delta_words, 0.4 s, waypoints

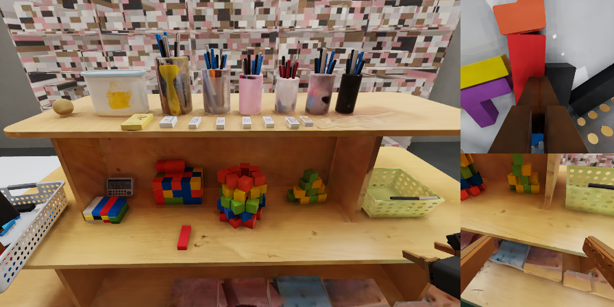R 381 371 295, -21 47 86, 97 0 24, 72. L -578 450 378, 6 99 12, 47 -14 87, 0. Base. Camera 482, 0 46 89, 100 1 0

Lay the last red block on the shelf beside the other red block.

R right 0 tipaway 0 L left 25 up 5 away 10 tipaway 0 B500500500
